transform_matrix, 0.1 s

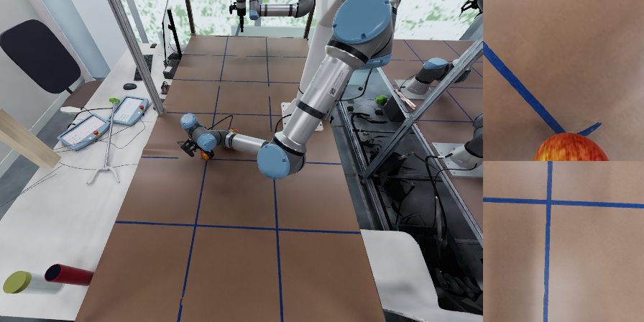R 430 -844 209, -3 -5 -100, 3 -100 5, 88. L 599 384 43, -12 -13 -98, 76 -66 -1, 70. Camera 370 1104 1006, 2 -57 -82, -100 -3 0
right matrix: 0.999 0.032 -0.032 0.430 0.030 -0.998 -0.047 -0.844 -0.033 0.046 -0.998 0.209; gripper: 0.088
left matrix: 0.645 0.755 -0.117 0.599 0.744 -0.656 -0.127 0.384 -0.173 -0.006 -0.985 0.043; gripper: 0.070

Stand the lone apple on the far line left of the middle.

left matrix: 0.645 0.755 -0.115 0.604 0.744 -0.655 -0.128 0.389 -0.172 -0.003 -0.985 0.031; gripper: 0.030
